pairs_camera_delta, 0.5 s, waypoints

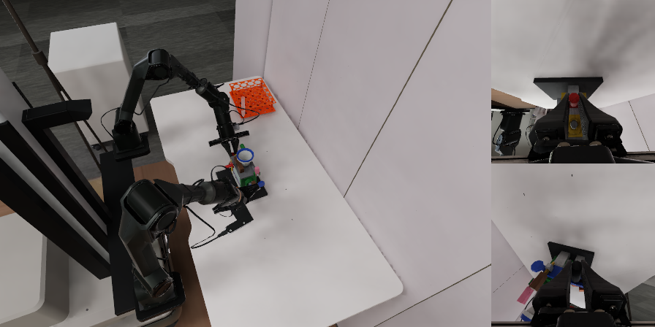R -16 130 1009, 18 24 96, -87 50 4, 16. L -48 -31 1182, 24 94 23, 92 -29 24, 14. Camera 959, 0 -63 -78

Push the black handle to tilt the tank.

R: position x=+12 y=-4 z=+1 rotation rx=+0.0 ry=+0.3 rz=+0.2 grip=-16 | L: rotation rx=+0.0 ry=+0.1 rz=+0.0 grip=-14
